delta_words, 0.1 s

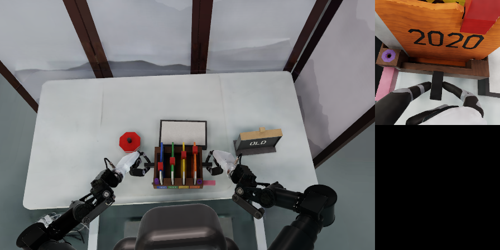R 98 1194 397, -62 78 -7, -11 0 99, 15, tips -29 133 182, -34 166 190, -34 130 137, -57 132 135, -75 133 133. L -131 1193 394, 84 54 0, 0 0 100, 16, tips 47 131 180, 53 164 188, 48 129 136, 70 131 131, 89 132 128. Camera 1275, 2 90 43, 100 -2 0

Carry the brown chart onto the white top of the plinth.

R right 1 away 14 tipaway 0 close 15i500500500 L right 2 away 15 tipaway 0 close 16t500499500i500501500l500500500
